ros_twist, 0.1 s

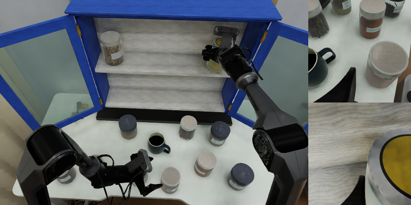R 563 -226 452, 81 -13 -57, -17 -99 -1, 77. L 192 11 185, 28 -77 -57, -94 -35 1, 99. Camera -90 4 965, 62 2 -79, 4 -100 0

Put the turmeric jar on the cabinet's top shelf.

right_twist: {linear: {x: 0.010, y: 0.000, z: -0.004}, angular: {x: 0.00, y: 0.00, z: 0.00}}
right_gripper: {position: 0.051}
left_twist: {linear: {x: -0.025, y: 0.008, z: -0.005}, angular: {x: -0.01, y: -0.03, z: -0.05}}
left_gripper: {position: 0.099}
